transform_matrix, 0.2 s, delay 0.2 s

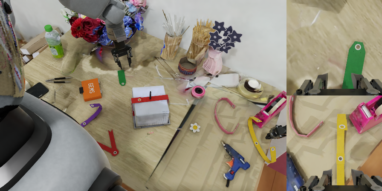R 529 -438 114, 18 15 -97, 64 -77 0, 31. L 579 238 61, 1 -15 -99, -79 60 -9, 40. Camera -14 -225 848, 50 31 -81, 52 -85 0
right matrix: 0.748 0.638 0.181 0.529 0.620 -0.770 0.154 -0.438 0.237 -0.003 -0.971 0.114; gripper: 0.031
left matrix: -0.609 -0.793 0.007 0.579 -0.785 0.601 -0.146 0.238 0.112 -0.095 -0.989 0.061; gripper: 0.040

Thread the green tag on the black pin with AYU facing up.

right gripper: 0.033
left matrix: -0.646 -0.763 -0.002 0.577 -0.760 0.643 -0.093 0.249 0.072 -0.059 -0.996 0.057; gripper: 0.041
